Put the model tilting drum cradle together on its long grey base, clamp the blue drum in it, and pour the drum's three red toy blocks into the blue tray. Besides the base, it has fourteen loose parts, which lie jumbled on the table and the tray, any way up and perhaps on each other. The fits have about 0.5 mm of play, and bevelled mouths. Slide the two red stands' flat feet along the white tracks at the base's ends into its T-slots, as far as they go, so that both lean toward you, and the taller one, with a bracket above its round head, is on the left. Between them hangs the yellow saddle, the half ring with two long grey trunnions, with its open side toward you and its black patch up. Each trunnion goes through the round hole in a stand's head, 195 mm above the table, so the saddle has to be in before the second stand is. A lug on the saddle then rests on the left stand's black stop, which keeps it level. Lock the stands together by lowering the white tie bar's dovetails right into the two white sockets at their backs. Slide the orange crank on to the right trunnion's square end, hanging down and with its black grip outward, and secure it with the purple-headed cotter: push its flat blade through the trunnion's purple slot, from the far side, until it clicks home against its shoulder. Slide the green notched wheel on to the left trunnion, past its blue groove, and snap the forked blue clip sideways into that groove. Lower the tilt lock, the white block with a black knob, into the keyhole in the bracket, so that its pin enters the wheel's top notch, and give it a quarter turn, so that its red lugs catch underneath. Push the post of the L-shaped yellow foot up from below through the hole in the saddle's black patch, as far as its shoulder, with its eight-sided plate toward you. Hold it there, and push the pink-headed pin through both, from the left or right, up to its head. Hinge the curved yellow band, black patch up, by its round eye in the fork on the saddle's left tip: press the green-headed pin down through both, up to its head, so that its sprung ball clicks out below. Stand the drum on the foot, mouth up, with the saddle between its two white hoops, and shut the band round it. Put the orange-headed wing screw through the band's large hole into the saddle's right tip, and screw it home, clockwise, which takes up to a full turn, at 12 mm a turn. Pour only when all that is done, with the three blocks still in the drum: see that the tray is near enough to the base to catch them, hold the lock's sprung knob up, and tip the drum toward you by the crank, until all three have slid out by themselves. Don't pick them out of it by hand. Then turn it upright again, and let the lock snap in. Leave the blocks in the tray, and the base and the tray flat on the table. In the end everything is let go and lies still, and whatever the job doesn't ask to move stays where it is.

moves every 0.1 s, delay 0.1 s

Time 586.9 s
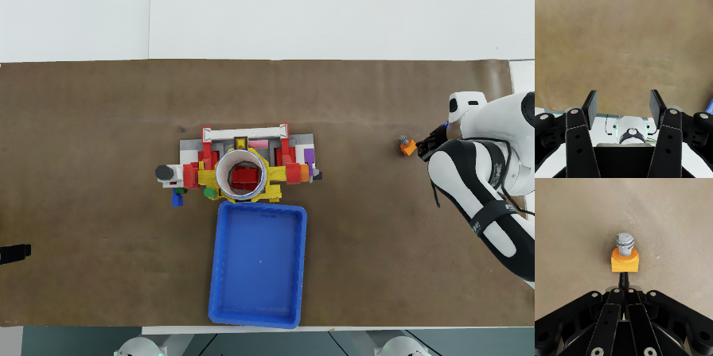C583 R607697297495600507568499573000e609587181 L381637231499600500600501510058e372583113

R498503503500502503500
R499503503500502503500
R499502503
R500502503
R499501503
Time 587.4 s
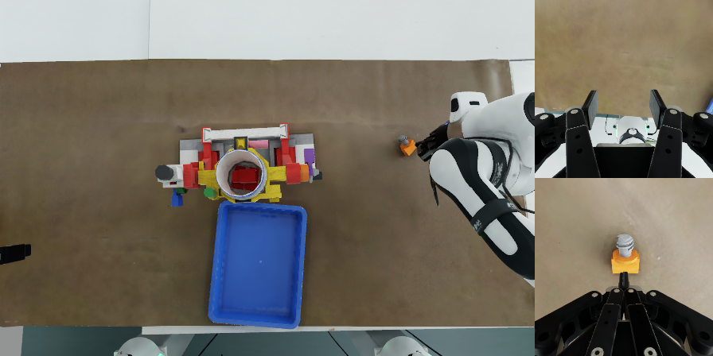C583 R607697297493599507570500572000e609587182 L381637231499600500600501510058e372583113

R499500503
R499499502
R499498502
R499499501
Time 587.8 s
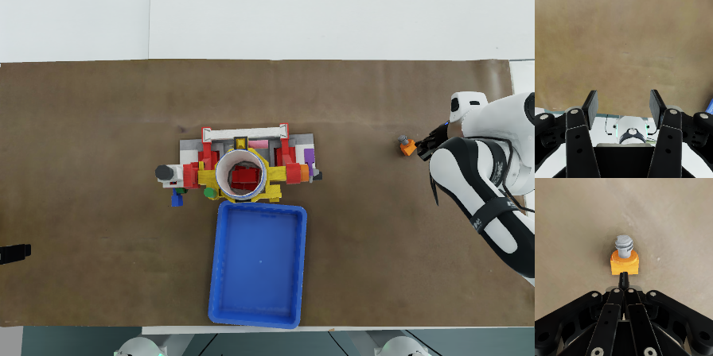C583 R607698297492599507570500571000e609587182 L381637231499600500600501510058e372583113

hold
hold
hold
hold
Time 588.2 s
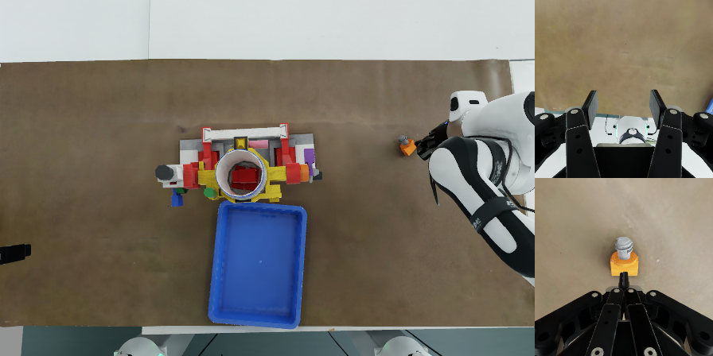C583 R607698298492599507570500572000e609587182 L381637231499600500600501510058e372583113

hold
hold
R500503500500500500540
R500506500500500500540
